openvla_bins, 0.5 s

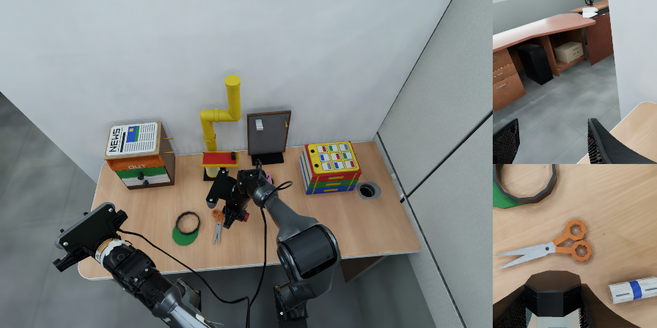R -52 145 885, -30 47 83, 33 -77 55, 36. L -393 142 654, -80 -29 52, 58 -57 58, 53. Camera 916, -2 -55 -83

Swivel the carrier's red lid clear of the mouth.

106 89 102 118 123 198 0 159 117 123 129 91 189 136
